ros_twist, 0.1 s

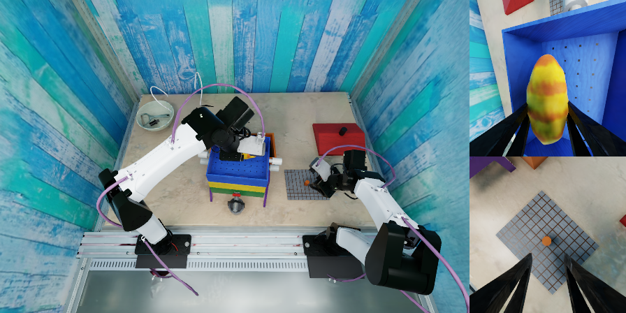R 225 -275 60, 36 35 -87, 71 -71 1, 43. L 262 24 247, 30 -29 -91, -94 10 -34, 47. Camera -108 22 852, 49 3 -87, 1 -100 -2

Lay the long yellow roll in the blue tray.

right_twist: {linear: {x: 0.000, y: 0.000, z: 0.000}, angular: {x: 0.00, y: 0.00, z: 0.00}}
right_gripper: {position: 0.044}
left_twist: {linear: {x: 0.000, y: 0.000, z: 0.000}, angular: {x: -0.02, y: -0.02, z: 0.00}}
left_gripper: {position: 0.002}
